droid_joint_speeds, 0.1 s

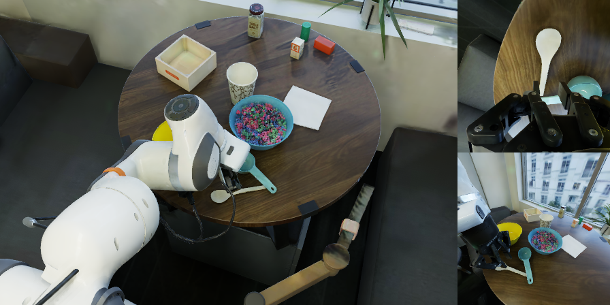R joints -4 -27 3 -152 -20 136 63, 431 -49 71, 19 -24 -95, 79 61 1, 32. Camera -111 -260 1074, 51 21 -83, 38 -92 0

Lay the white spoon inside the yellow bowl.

[-0.07, 0.11, 0.05, -0.12, -0.07, 0.24, 0.08, 0.63]
